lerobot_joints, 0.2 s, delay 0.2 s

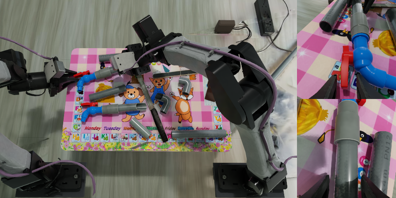R joints 38 136 94 -17 -33 -72, 369 96 23, -1 69 -72, 88 35 33, 37. L joints 20 119 50 -20 62 86, 331 271 20, 31 -83 -47, -93 -37 4, 23. Camera 55 7 715, 27 0 -96, 0 -100 0
{"right_j1.pos": 37.9, "right_j2.pos": 136.4, "right_j3.pos": 93.8, "right_j4.pos": -16.9, "right_j5.pos": -33.5, "right_j6.pos": -71.7, "right_grip.pos": 41, "left_j1.pos": 19.6, "left_j2.pos": 118.9, "left_j3.pos": 50.5, "left_j4.pos": -19.9, "left_j5.pos": 61.9, "left_j6.pos": 85.9, "left_grip.pos": 26}

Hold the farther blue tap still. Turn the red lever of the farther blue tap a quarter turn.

{"right_j1.pos": 37.9, "right_j2.pos": 136.6, "right_j3.pos": 94.2, "right_j4.pos": -17.1, "right_j5.pos": -33.5, "right_j6.pos": -71.7, "right_grip.pos": 29, "left_j1.pos": 19.6, "left_j2.pos": 118.9, "left_j3.pos": 50.5, "left_j4.pos": -20.1, "left_j5.pos": 61.7, "left_j6.pos": 85.9, "left_grip.pos": 14}
